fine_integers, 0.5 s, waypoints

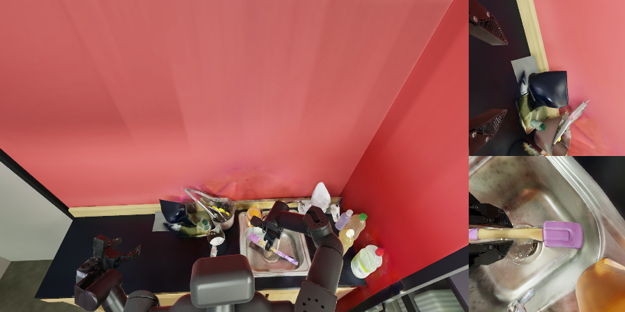R 405 -227 -5, -8 0 -100, 81 -59 -6, 21. L 364 455 245, 75 -27 -60, -34 -94 -1, 103. Camera -65 -53 1286, 68 0 -73, -3 -100 -3
40505,-22732,-541,-27646,-14047,1035,2137,36445,45453,24520,26405,-4738,13203,10300

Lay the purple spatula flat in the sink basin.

40137,-22402,-8592,-27644,-14060,1234,0,36445,45453,24520,26405,-4738,13203,10300
